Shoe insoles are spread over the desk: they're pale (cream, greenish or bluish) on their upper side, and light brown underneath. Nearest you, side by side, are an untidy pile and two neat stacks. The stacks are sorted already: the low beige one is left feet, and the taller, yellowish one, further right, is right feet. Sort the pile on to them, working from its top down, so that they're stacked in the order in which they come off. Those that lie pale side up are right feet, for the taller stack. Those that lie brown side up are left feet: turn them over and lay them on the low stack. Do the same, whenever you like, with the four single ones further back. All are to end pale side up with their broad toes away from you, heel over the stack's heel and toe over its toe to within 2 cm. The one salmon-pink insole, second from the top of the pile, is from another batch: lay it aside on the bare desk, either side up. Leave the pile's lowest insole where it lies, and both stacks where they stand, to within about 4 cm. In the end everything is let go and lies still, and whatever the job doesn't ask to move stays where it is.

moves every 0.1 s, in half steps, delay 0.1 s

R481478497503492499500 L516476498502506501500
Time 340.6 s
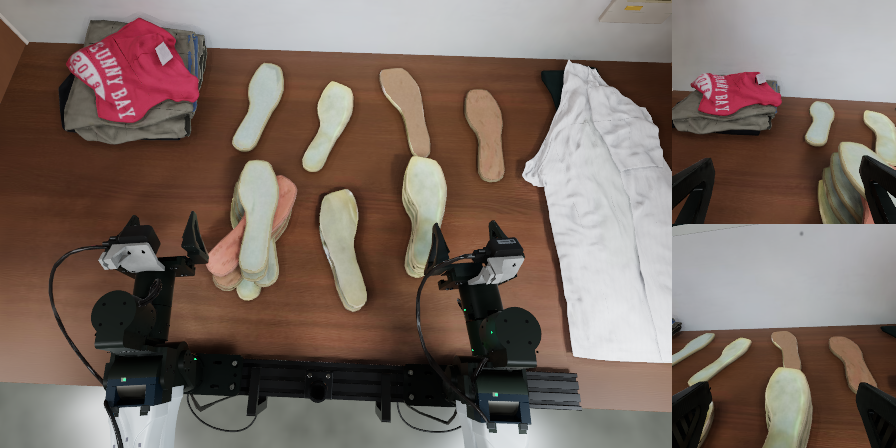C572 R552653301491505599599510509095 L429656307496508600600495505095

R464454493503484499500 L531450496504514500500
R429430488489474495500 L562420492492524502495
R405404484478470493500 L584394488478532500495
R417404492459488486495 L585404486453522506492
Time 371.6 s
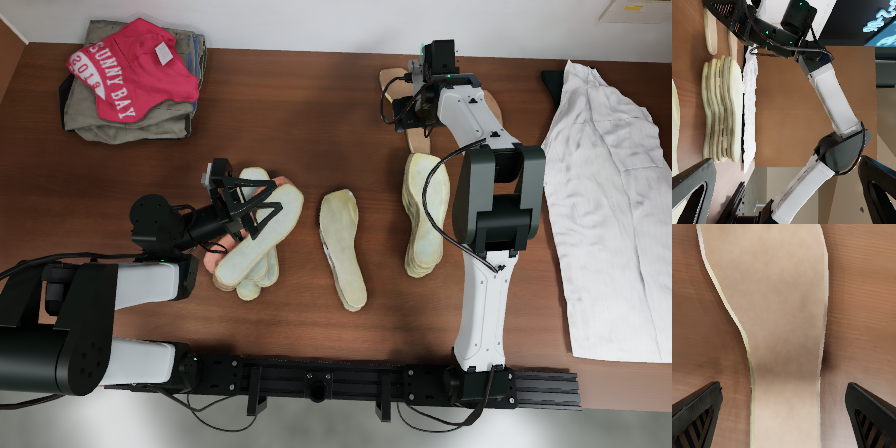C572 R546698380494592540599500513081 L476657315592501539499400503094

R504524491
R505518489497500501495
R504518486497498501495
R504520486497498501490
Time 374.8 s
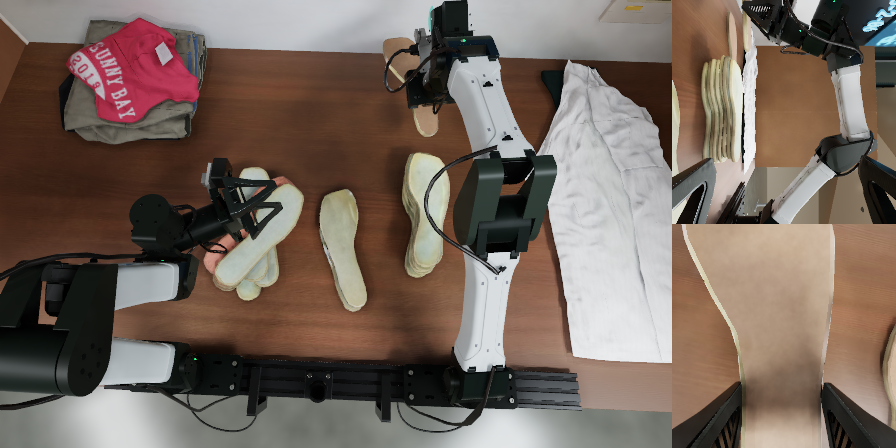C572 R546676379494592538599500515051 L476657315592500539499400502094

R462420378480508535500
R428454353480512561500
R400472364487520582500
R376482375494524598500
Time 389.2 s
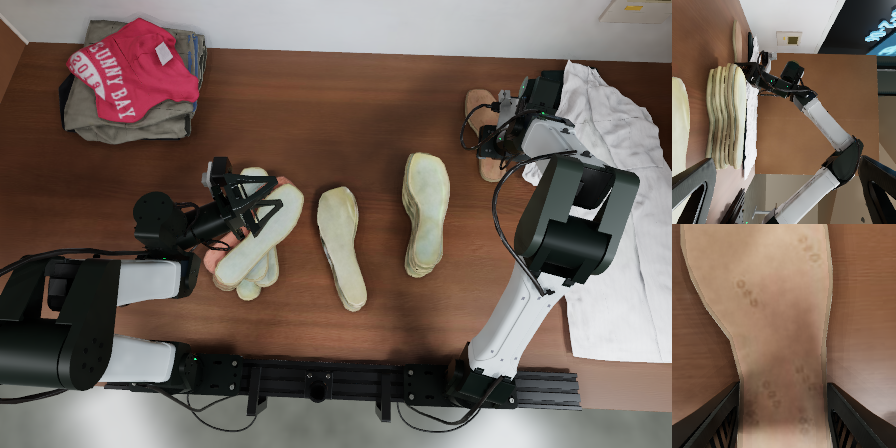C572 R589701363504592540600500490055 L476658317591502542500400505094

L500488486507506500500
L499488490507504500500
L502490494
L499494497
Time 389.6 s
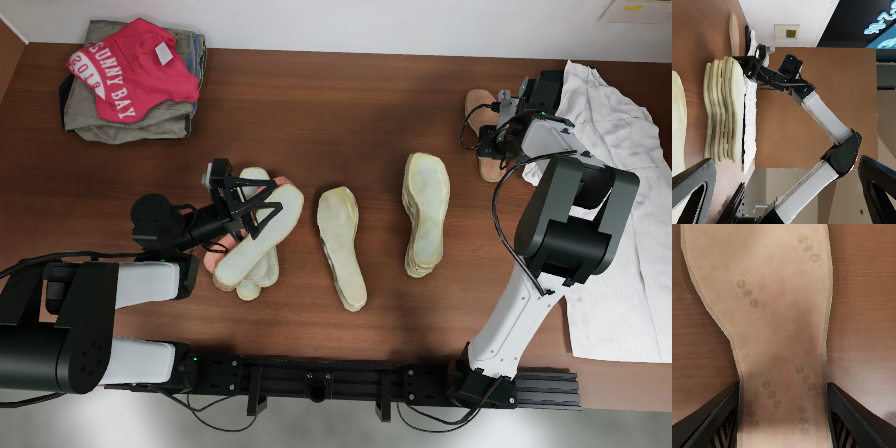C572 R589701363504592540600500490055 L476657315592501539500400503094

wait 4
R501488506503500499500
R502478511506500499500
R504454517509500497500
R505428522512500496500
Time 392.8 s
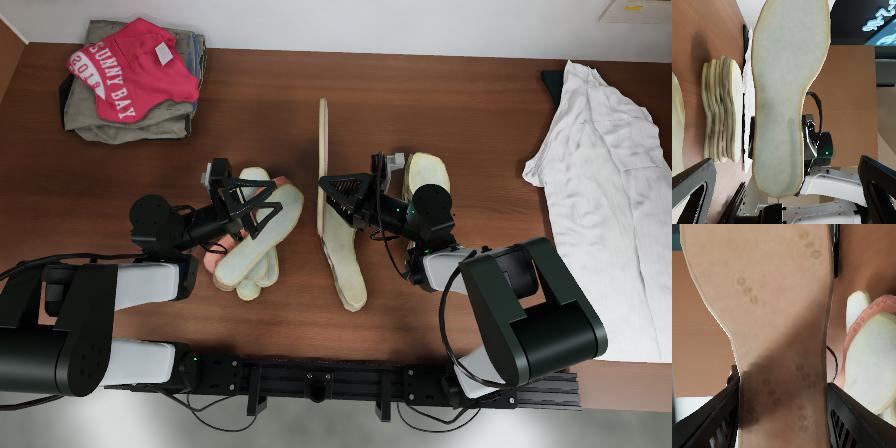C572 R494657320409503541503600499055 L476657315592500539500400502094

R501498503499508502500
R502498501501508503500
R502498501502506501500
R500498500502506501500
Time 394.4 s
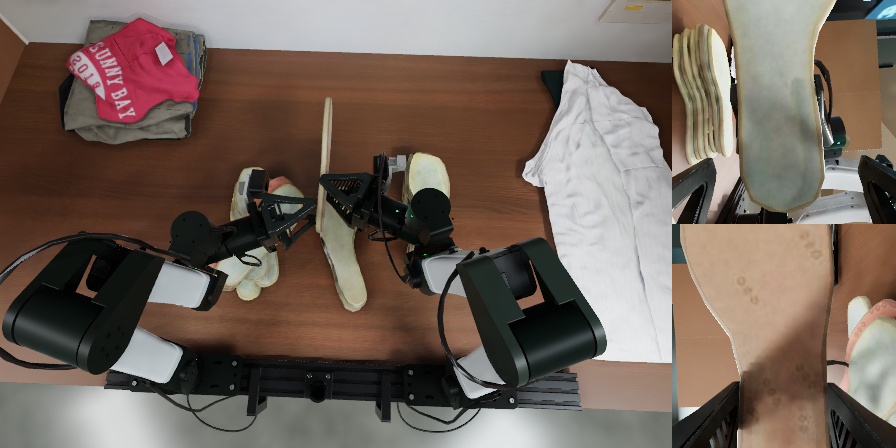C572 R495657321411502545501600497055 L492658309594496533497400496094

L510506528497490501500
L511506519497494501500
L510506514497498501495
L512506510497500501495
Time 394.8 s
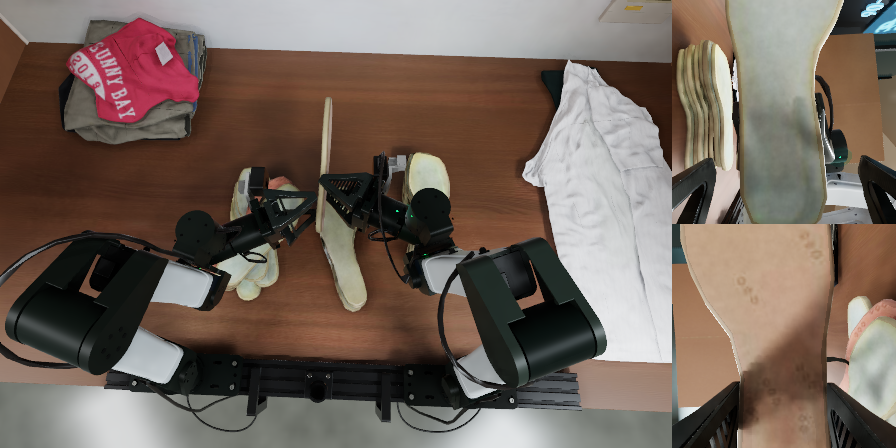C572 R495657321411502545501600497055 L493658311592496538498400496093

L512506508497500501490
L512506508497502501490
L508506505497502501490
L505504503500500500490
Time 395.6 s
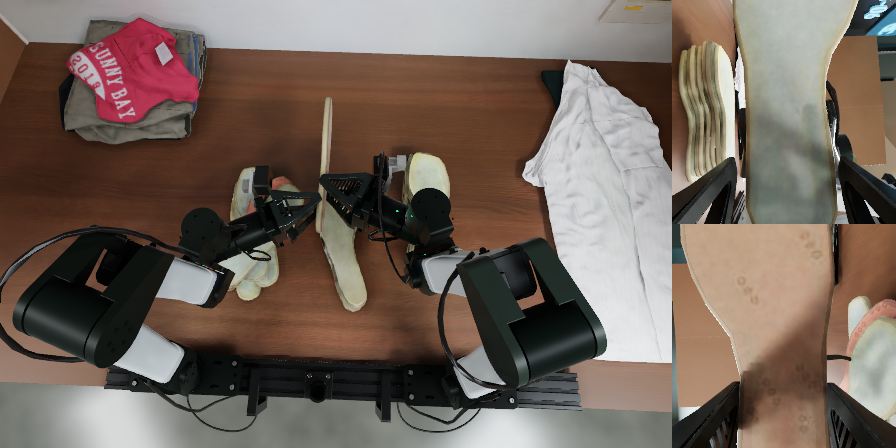C572 R495657321411502545501600497055 L494659313592497539498400497065

L500498500500500500490
L500500500500500500490
L498502499500500500490
L499502497500500500490
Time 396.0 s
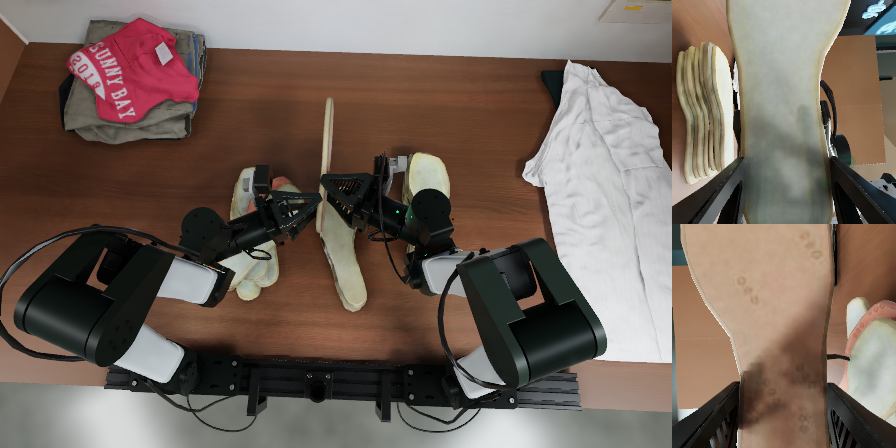C572 R495658321411503546501600497055 L494658313592496539498400496055

L499502497500500500495
L498502499499500502495
L499502497499500502495
L499502497500500500505
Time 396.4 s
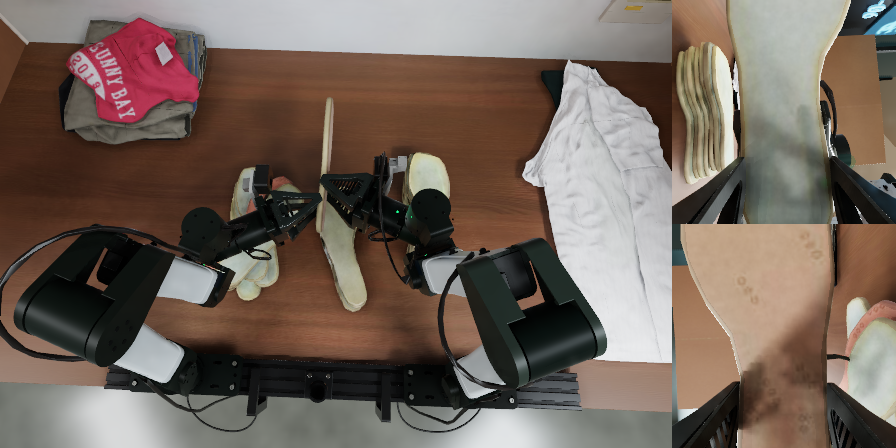C572 R495658321411503546501600497055 L494658313592496539498400496055

hold
hold
hold
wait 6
R501498503502500501526
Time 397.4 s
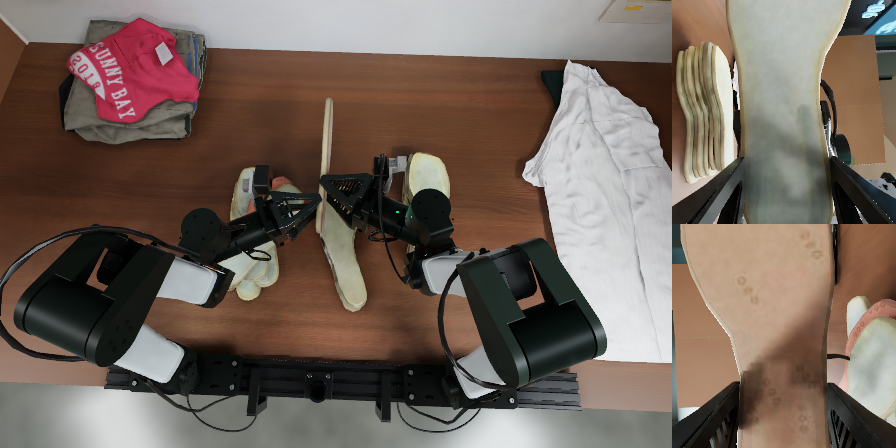C572 R495658320411503545501600497055 L494658313592496539498400496055

R502498504500502500526
R516502508498504499514 L499500502
R528506511497508501500 L498498503
R545498512500510500500 L492496505
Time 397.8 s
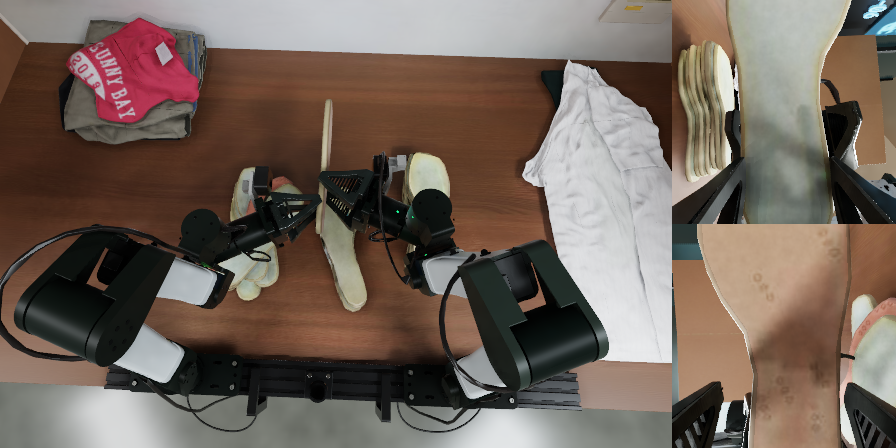C572 R495656320410501544501600499080 L494659312592497539498400497055

R560492510502510501500 L488494507503498499500
R560474499508506495500 L483442496516498494500
R553466484511502490500 L478392490530498491500
R555458481516504479500 L487358480527502491500
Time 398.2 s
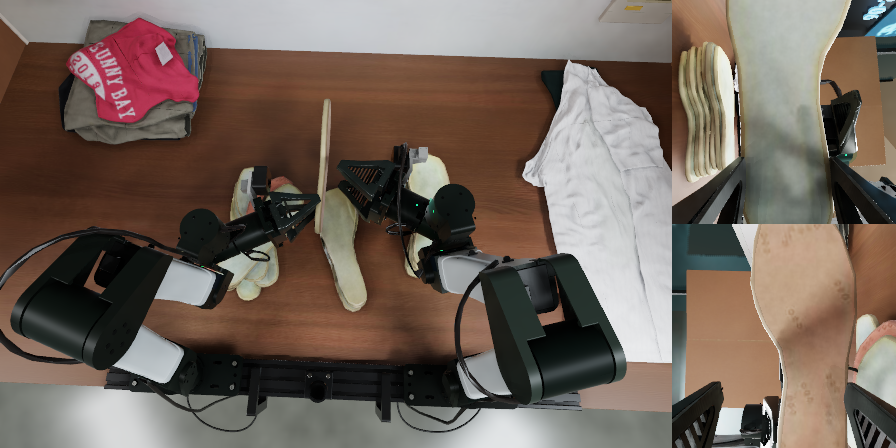C572 R503650323412499548500600503080 L493656312592496539497400495055

R564460486521508468500 L500356474518506495500
R580472497519510453500 L518394476500506504500
R592474509522510440500 L530420479486504510500
R605490499523508424500 L541436481481500519500
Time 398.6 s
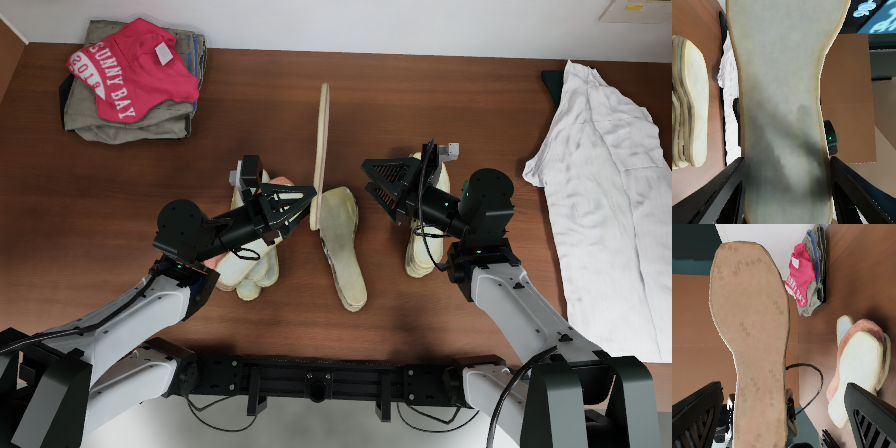C572 R515646320416516551516599496080 L494643308593501537501400501055

R614510486521504411500 L545430489484494521500
R623528468522496400500 L549434491485490531500
R632540462520492389500 L550448492481486540500
R640544457517490382500 L549472491482484553500
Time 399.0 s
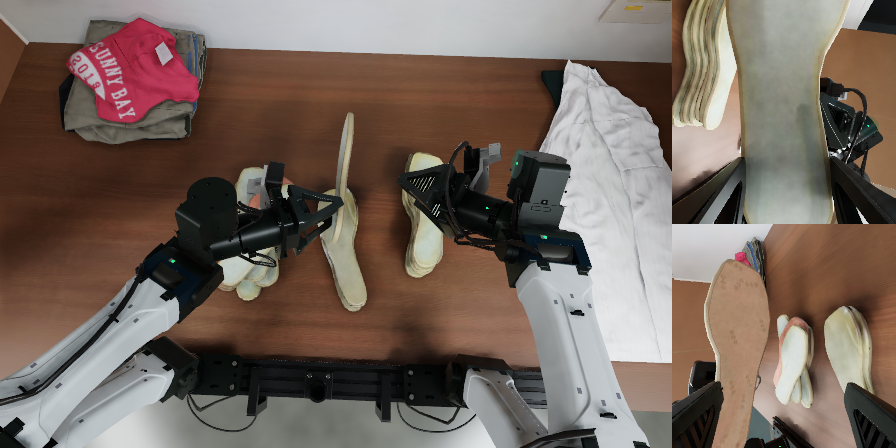C572 R534648311432554550556582487080 L503643301589535530527408529055

R647546452513488377500 L547486494486484562500
R653546451504488379500 L534530491490486574500
R657548449496490381500 L523558486495488582500
R640540460491490396500 L512592482503492588500
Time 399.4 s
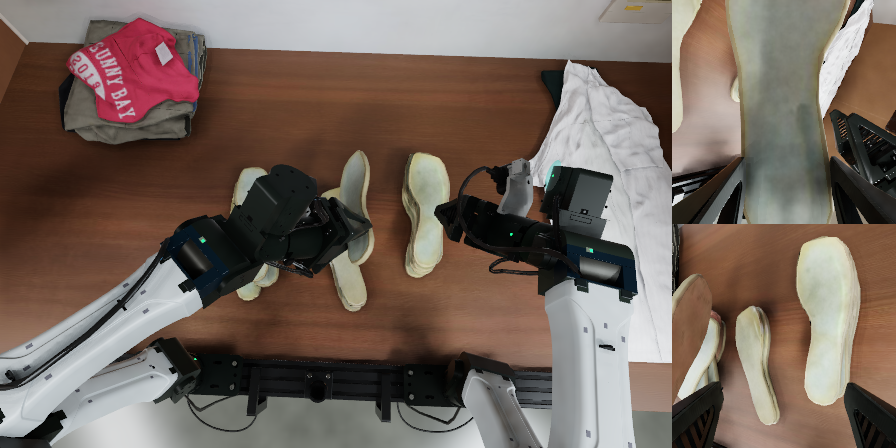C572 R551653303463578550588547493080 L510650294567571522559431542055

R622534467487490410500 L507612481512498589500
R585528476486494436500 L507618485523502586500
R559522483487496458500 L510616492529506583500
R538520486487498475500 L500598504536506573500
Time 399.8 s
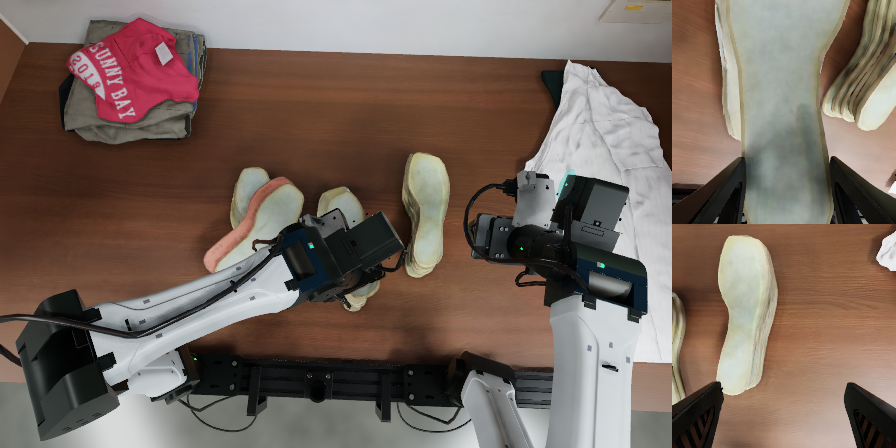C572 R566655299495587549600507497080 L511676283515597518592479533055

R525520490488500485500 L487582516540506567500
R520518491489502491500 L479558529537502546500
R517518492490502493500 L478546534531498530500
R514518493492502495500 L489528531524494511500
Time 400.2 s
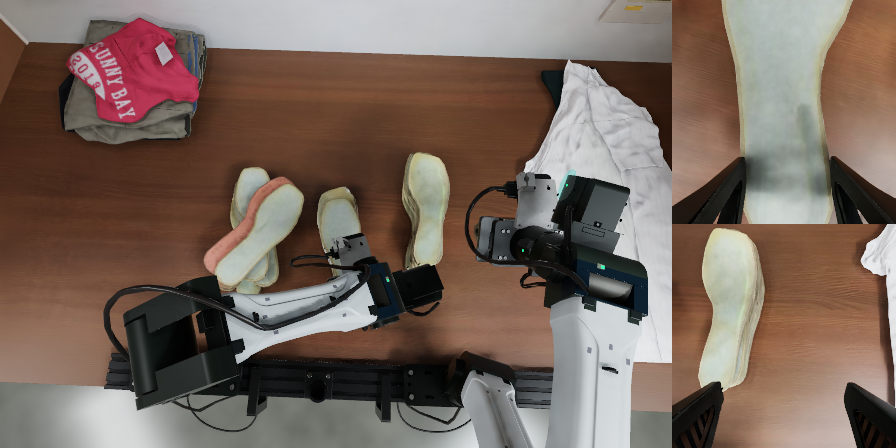C572 R568655299498587548600503498080 L509690283488594531597504525055

R514518493492502495500 L500526526516494501500
R512518493491502496500 L504518519511492498500
R507516493492502497500 L503512514507494497500
R503512495 L499508509506494499500
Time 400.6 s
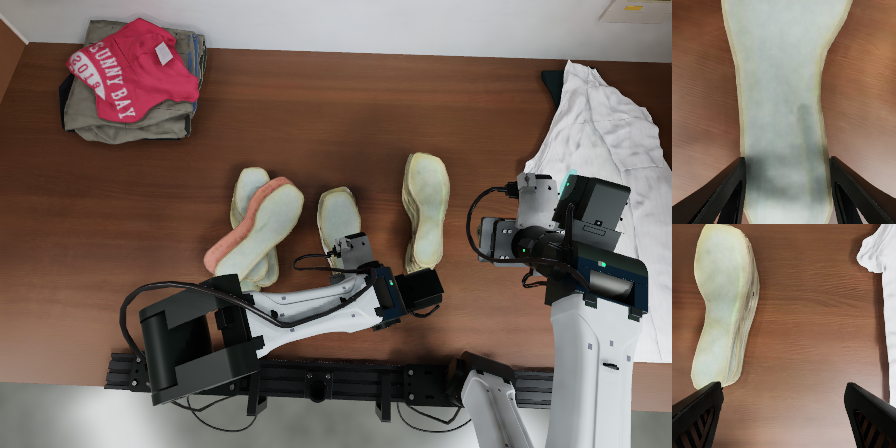C572 R569656299500588547600501498080 L509693286488592538597503525055

R500508496 L496508507504494500500
R498506496 L496506507504494500500
R498506496 L496506507503494499500
R497506498 L496506507503494499500
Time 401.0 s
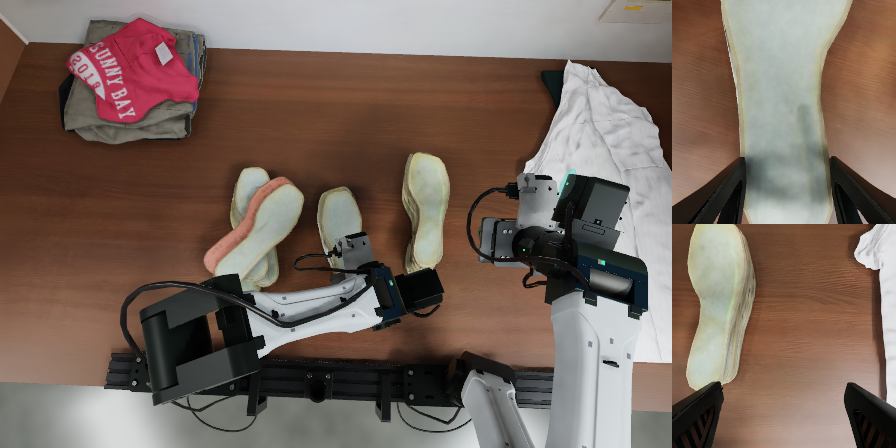C572 R570657298501589546600500497080 L510693286488591539597502525055

R497506498 L494506506502494501500
R497504498 L495506504
L496506502
L497504501
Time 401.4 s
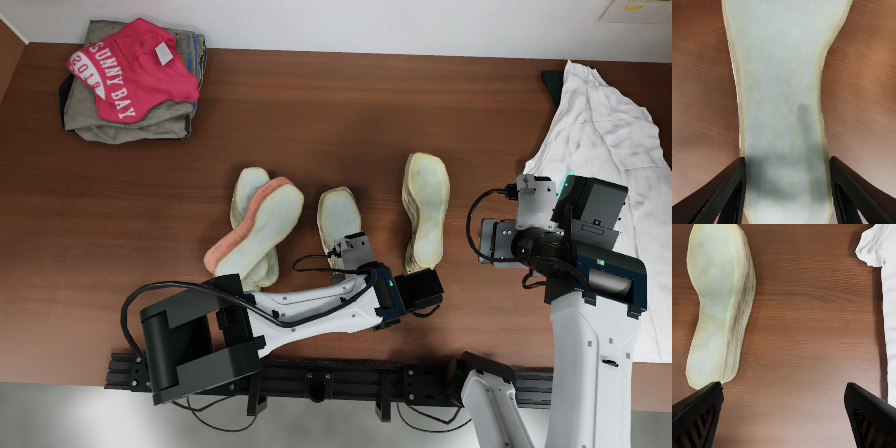C572 R569657298501589545600500497080 L510694287488591539596501527055

L497504501
L497504501
L497504501
L497504501
L497504501
L497504501
L497504501
L497504501
R520502499500506500500 L502500501500500500525
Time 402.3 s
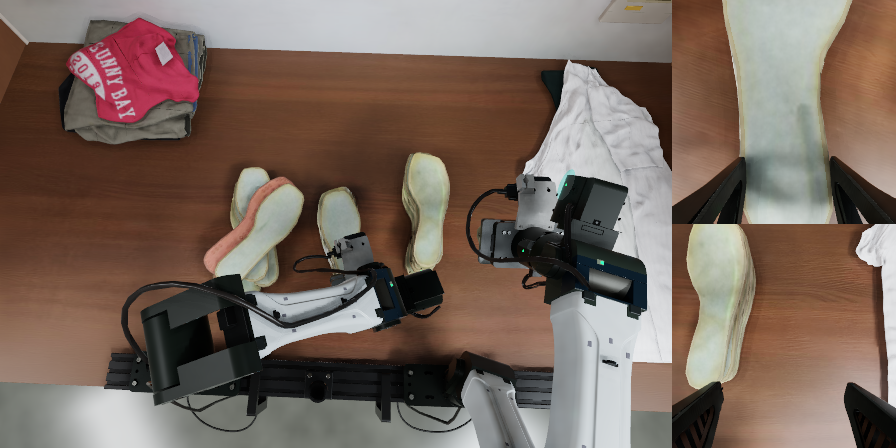C572 R569657298501589545600500497080 L510694287488591540596501527055

R538502496499514502500 L503496502501500498525
R575502494496520502500 L514472504502500494514
R604500494496520502500 L523444508504500486500
R619490501502504501500 L510410511504500483500
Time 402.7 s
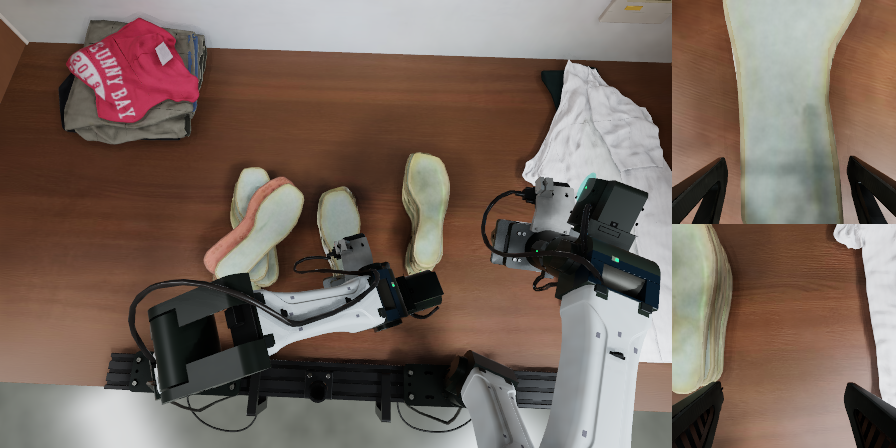C572 R581661295505592539598502482080 L509695287485591540596503528079

R620474513511486498500 L496378514505500482500
R590466523515470495500 L450348525507508478500
R561466527517462492500 L416336534508518477500
R528466527517464492500 L358376535502538489500
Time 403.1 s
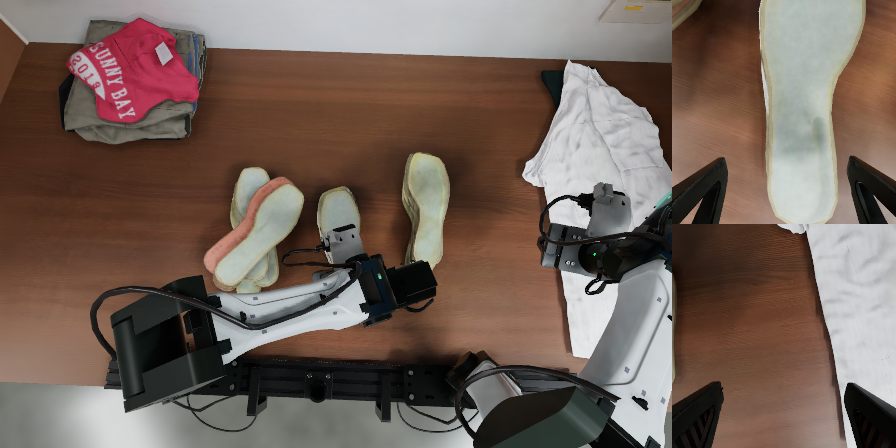C572 R597662294504592538598503482080 L503682289488591541596500529079

R513468525517470492500 L325426532498556503500
R505470522513478494500 L323486531495574511500
R506470520512486496500 L344516535493586507500
R507472519512490496500 L383512537496606507500
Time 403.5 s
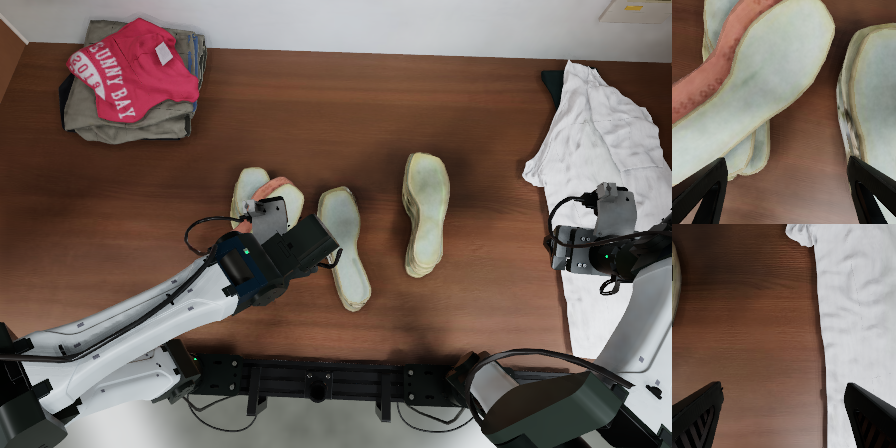C572 R598661295500591541600503494080 L472674297495591542599498515079

R508472517512492496500 L418496535500624504500
R508472517510494495500 L475484513503644499500
R507478514509496497500 L507480490503658495500
R503486509 L531478482507630493500
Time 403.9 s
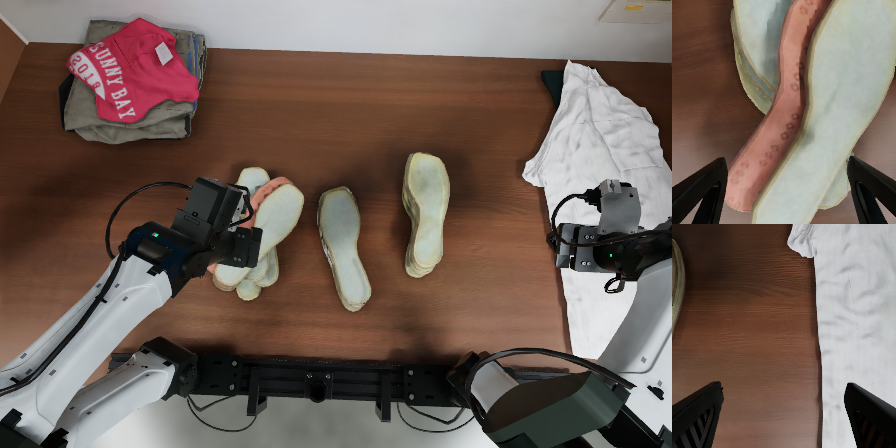C572 R599658297500590544600501497080 L453678302510594533594502466079

R501494506 L537474483509592489500
R502496504 L534472491510556488500
L527472496510532488500
L522472500509520489500
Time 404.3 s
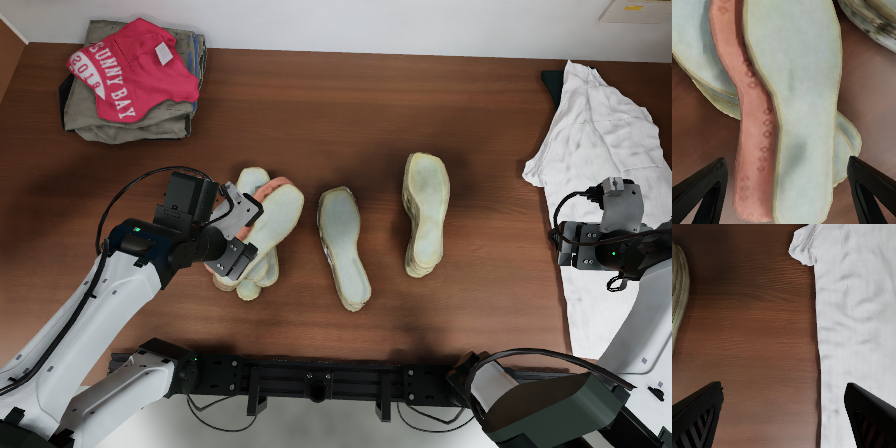C572 R599658297500589546600502498080 L455678300521594528578501437079

L517472499509514489500
L516472501508512488500
L513474501508508491500
L509478504507506493500
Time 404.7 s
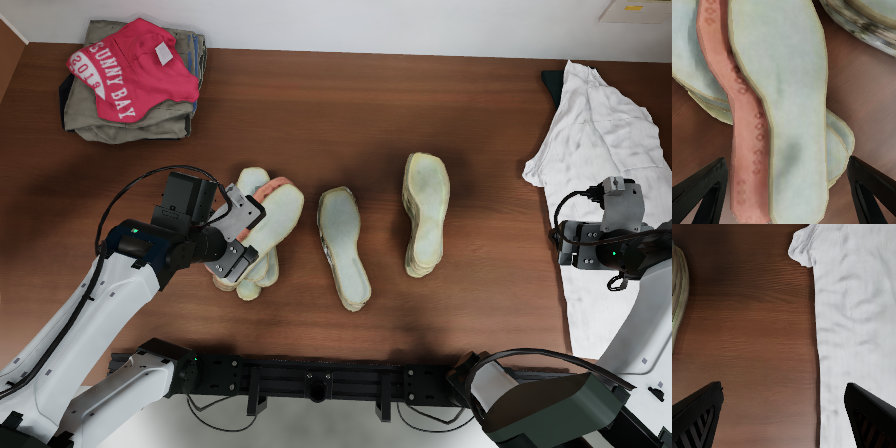C572 R599658297500589546600501498080 L457677300525593527574499433079

L507484504505502496500
L504488505
L501492506
L501494506
